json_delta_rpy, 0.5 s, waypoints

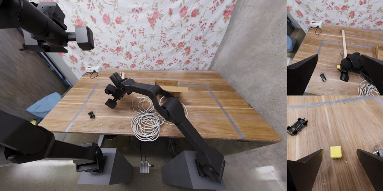R 371 270 54, 16 65 -74, 97 -23 0, 66. L 316 300 416, 73 10 -67, 14 -99 0, 85. Camera -48 24 543, 69 3 -72, 3 -100 -1

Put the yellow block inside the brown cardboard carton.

{"right": {"position": {"x": -3.5, "y": 12.4, "z": -35.1}, "rotation": {"roll": -0.2, "pitch": 0.2, "yaw": 1.4}, "grip": 0.76}, "left": {"position": {"x": -0.1, "y": 0.1, "z": 0.2}, "grip": 1.00}}
